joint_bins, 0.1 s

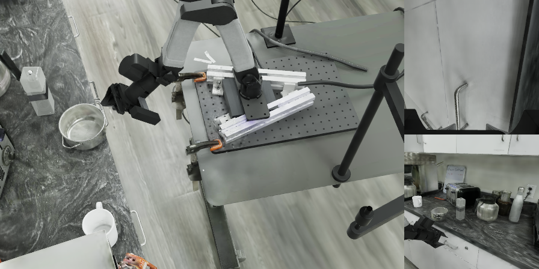R joints -6 109 36 30 -11 -100, 419 -51 124, 73 12 -67, 66 10 74, 43. Camera 321 874 1334, -11 -53 -84, -98 19 0

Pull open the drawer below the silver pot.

128 130 129 130 128 128 152
